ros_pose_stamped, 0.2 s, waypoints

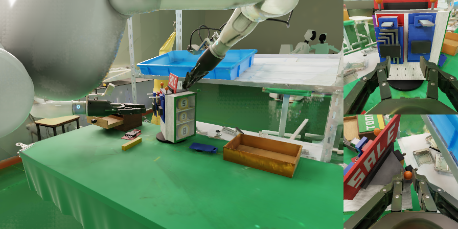R 505 -53 248, 30 69 -65, 94 -35 6, 16. L 375 96 149, 68 -73 -8, -73 -68 0, 55. Camera -435 -534 422, 82 49 -28, 51 -86 0
right_pose: {position: {x: 0.5054, y: -0.0531, z: 0.2477}, orientation: {x: -0.738, y: -0.531, z: -0.357, w: 0.213}}
right_gripper: {position: 0.0160}
left_pose: {position: {x: 0.3753, y: 0.0962, z: 0.1493}, orientation: {x: 0.673, y: -0.292, z: 0.624, w: 0.270}}
left_gripper: {position: 0.0549}

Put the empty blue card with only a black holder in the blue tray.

right_pose: {position: {x: 0.5089, y: -0.0538, z: 0.2497}, orientation: {x: -0.741, y: -0.528, z: -0.358, w: 0.209}}
right_gripper: {position: 0.0149}
left_pose: {position: {x: 0.3676, y: 0.0799, z: 0.1493}, orientation: {x: 0.670, y: -0.292, z: 0.625, w: 0.274}}
left_gripper: {position: 0.0553}
